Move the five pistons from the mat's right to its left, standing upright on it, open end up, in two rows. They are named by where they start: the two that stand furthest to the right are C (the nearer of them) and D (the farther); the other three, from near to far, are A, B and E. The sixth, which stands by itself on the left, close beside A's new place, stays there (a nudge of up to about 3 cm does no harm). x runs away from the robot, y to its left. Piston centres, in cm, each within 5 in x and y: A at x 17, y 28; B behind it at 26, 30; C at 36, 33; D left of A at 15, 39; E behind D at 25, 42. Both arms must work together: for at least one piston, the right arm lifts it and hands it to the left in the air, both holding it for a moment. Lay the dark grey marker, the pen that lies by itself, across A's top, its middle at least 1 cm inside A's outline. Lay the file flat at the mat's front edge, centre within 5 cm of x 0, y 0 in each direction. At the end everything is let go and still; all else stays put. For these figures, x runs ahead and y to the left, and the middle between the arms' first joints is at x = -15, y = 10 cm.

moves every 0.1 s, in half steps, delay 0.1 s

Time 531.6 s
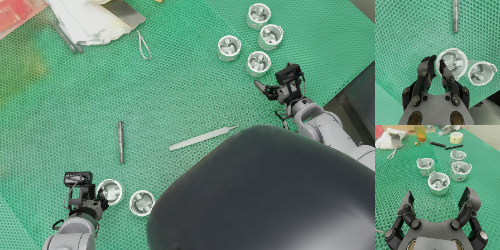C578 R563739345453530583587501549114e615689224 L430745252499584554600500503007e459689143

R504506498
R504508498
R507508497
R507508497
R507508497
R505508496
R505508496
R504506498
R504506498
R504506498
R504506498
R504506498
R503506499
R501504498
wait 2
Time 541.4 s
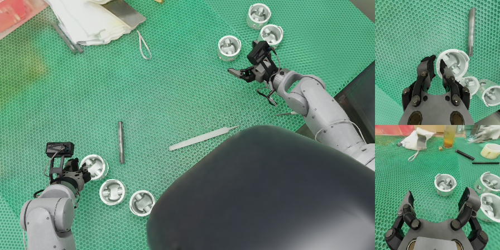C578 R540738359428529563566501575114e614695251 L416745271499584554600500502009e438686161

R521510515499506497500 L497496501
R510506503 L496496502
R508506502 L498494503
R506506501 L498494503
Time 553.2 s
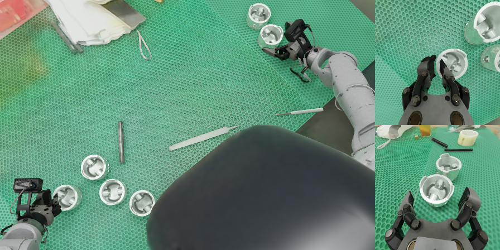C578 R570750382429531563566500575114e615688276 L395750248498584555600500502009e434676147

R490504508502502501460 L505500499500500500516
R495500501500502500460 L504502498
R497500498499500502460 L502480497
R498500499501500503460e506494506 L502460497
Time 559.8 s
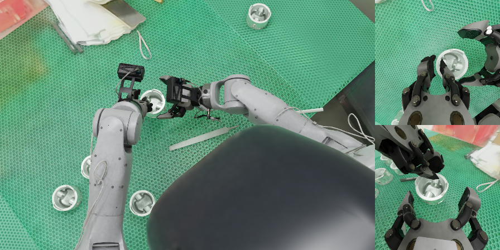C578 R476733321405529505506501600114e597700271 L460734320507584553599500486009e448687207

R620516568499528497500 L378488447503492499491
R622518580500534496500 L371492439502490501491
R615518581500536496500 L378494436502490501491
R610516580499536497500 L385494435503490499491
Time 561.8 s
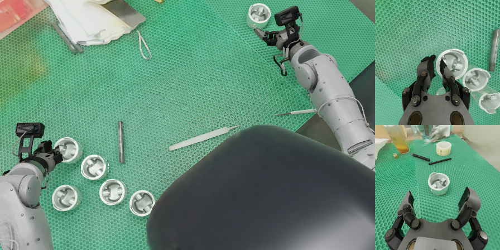C578 R566738390456530585589501546115e611695265 L395745285499584554600500502009e431682180

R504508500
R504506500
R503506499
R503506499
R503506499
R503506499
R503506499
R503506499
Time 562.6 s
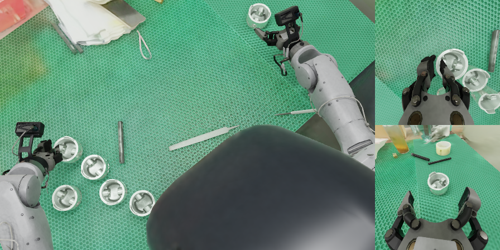C578 R566738390456530585589501546115e611695265 L395745285499584554600500502009e431682180

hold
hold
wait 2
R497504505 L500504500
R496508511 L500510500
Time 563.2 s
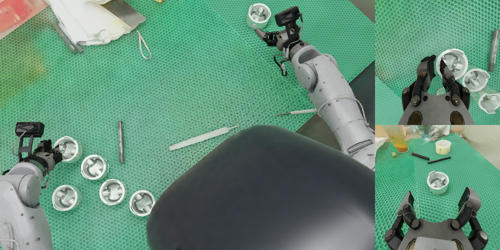C578 R566739390457531585589501545115e610695266 L395745285499584554600500502009e431682180

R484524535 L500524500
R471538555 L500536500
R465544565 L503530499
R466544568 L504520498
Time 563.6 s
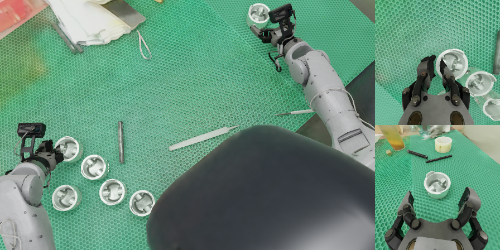C578 R563746397457531585589500545115e605696273 L394749285499584555600500502009e431683181

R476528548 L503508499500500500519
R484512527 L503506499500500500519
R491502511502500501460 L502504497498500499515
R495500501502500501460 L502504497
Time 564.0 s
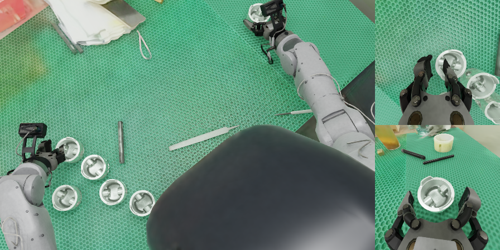C578 R559751406457531585589500545109e596694284 L394750286498583555600500502025e432683182

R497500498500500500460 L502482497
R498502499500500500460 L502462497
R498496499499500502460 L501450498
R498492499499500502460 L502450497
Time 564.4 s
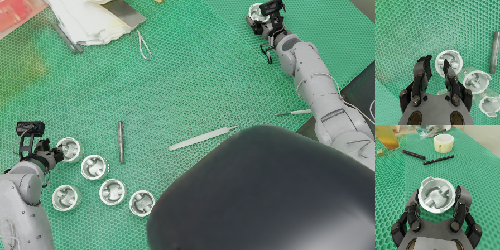C578 R559751406457531585589500545084e596694284 L395745286499584555600500503027e431682181

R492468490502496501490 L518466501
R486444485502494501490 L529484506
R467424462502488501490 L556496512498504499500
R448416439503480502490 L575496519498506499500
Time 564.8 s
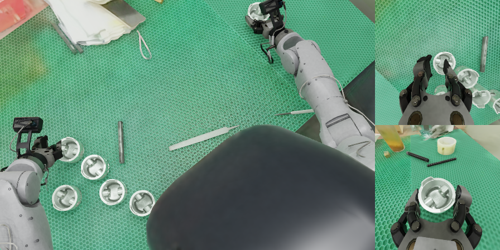C578 R557745403454532583588501548084e600695280 L398737287498584555600500503027e431682180

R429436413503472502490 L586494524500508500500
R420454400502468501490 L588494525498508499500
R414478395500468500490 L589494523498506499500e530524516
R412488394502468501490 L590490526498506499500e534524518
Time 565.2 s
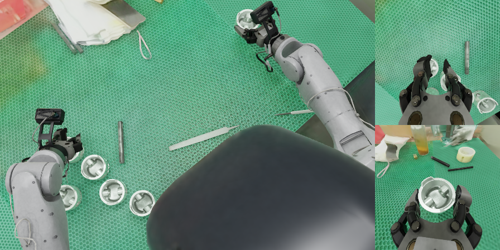C578 R543734386440531573577501563084e608695270 L414735293500584555600500499027e434685182

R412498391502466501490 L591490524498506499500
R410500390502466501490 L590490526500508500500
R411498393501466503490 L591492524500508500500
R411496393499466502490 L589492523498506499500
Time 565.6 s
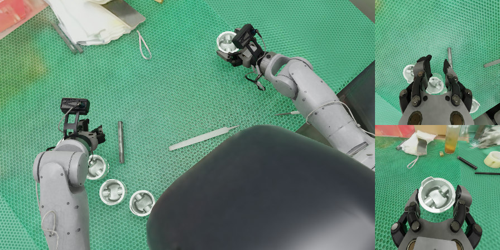C578 R526734365424531558561500580084e611695264 L430732299502583555600500496027e440689186

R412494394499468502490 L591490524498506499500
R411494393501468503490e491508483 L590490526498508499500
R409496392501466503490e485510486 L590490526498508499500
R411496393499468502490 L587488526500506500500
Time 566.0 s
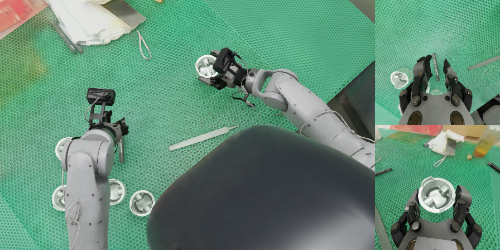C578 R509734344413532538540500591084e611696262 L447729304504584555600500493027e445691192

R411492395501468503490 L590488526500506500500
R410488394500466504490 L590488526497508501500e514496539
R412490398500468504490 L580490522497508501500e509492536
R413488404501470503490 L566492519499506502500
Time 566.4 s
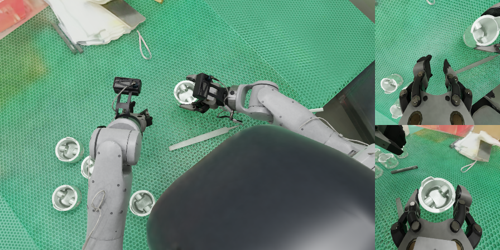C578 R492735323407532517518501598084e607698261 L464726310506583555599500489027e449691199

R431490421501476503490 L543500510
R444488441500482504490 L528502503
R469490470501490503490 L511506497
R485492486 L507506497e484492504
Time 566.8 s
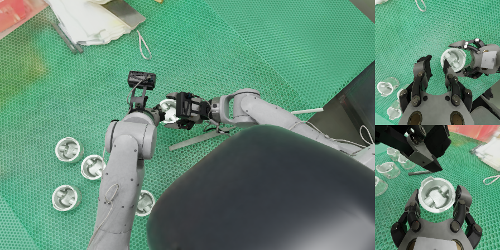C578 R480735309405531503503501600084e602700263 L472724312507583555599500488027e451691203

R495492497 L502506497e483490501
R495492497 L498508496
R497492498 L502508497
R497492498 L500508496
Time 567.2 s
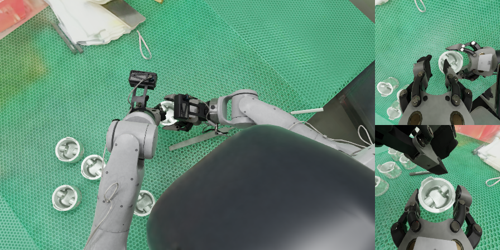C578 R480735308405532502502500600084e602700263 L472724313507583555599500488027e450690203

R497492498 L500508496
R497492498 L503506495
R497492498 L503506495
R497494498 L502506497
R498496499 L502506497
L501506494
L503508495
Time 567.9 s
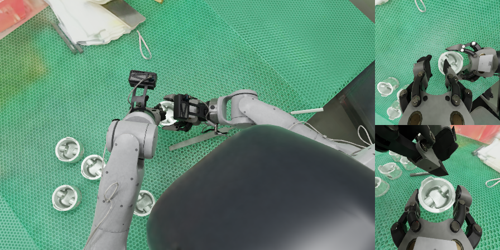C578 R479734308405531502502500600084e602700263 L472724313507583555599500488027e450690203

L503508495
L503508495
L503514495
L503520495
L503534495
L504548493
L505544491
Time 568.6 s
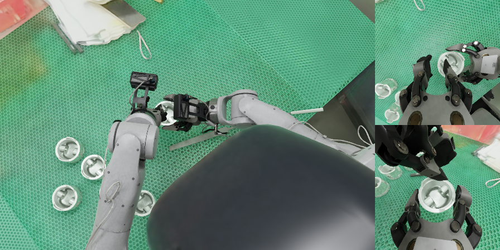C578 R479734308405531502502500600084e602700263 L473728313507583555599500488027e450690202

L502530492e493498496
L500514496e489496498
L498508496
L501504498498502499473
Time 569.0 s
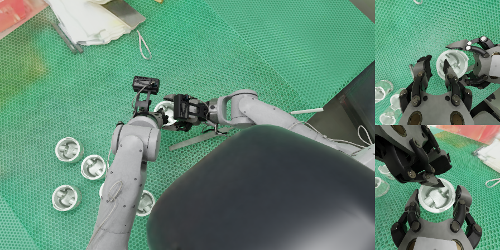C578 R479734308405531502502500600084e602700263 L473733312507583555599500487027e450690201

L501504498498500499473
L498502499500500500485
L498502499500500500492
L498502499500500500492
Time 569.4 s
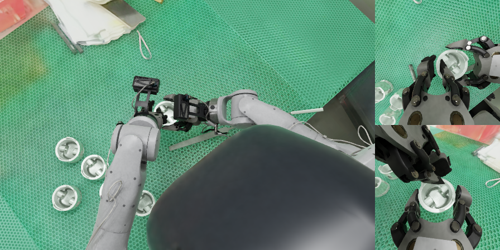C578 R479734308405531502502500600084e602700263 L473733312507584554599500487008e449690201

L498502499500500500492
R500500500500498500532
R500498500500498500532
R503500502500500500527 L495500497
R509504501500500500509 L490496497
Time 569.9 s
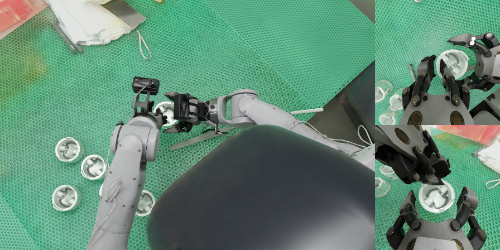C578 R479733308405530501502500600110e602700263 L473734312507584554599500487008e449690201

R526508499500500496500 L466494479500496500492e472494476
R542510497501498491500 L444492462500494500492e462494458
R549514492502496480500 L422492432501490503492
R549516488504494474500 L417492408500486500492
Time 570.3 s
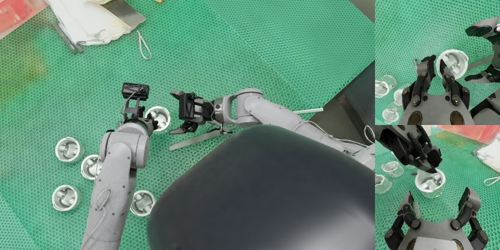C578 R484733307406533501501500600115e606698263 L465733306505584554600500490009e444689194

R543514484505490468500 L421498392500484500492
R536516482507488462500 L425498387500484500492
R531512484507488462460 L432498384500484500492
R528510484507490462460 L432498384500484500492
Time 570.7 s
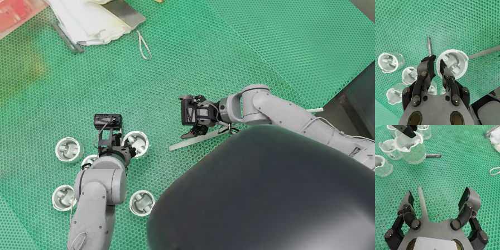C578 R492736304416555496494498600109e610695265 L448732284499584555600500501009e437687172

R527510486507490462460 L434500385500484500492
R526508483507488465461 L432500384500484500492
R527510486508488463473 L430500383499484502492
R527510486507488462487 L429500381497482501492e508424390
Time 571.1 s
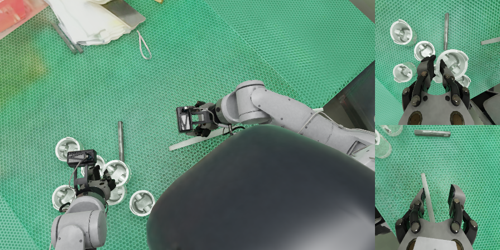C578 R498738300435575493486497599053e609694271 L434732262493583555599500513009e434676148

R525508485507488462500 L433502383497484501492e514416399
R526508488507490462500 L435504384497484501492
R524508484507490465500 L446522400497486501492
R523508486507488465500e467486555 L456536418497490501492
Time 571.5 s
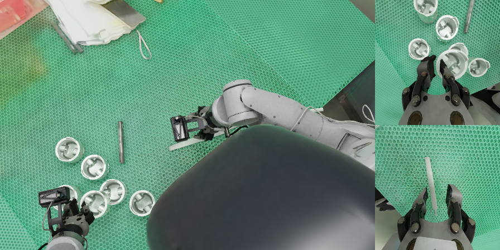C578 R504740297459591492477498597046e603694278 L421732240487583554597500524009e436660130

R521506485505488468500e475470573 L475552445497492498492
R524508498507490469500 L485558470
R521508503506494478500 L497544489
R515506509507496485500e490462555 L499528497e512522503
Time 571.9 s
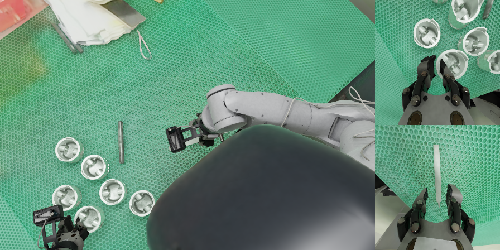C578 R507741293478597492471502596046e598690290 L416742230485584552596500528008e439657125

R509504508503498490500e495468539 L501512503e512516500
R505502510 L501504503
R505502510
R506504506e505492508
